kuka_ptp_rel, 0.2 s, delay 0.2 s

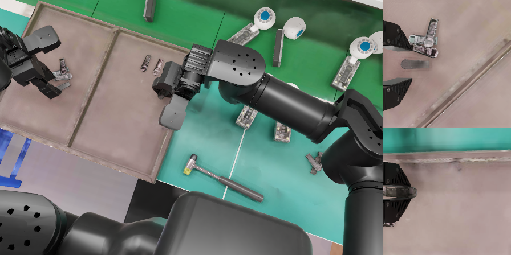R joints -68 -6 85 -83 23 -10 71, 356 213 57, 1 34 -94, 3 94 34, 18. L joints -75 103 -89 -118 27 57 -54, 277 530 45, 0 0 -100, -71 -71 0, 45. Camera 143 52 862, 16 6 -98, 31 -95 -1

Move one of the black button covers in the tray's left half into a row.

R: PTP_REL {A1 0.04, A2 -0.01, A3 0.00, A4 0.04, A5 0.04, A6 -0.04, A7 -0.07}
R: GRIP(3.0)
L: GRIP(42.7)
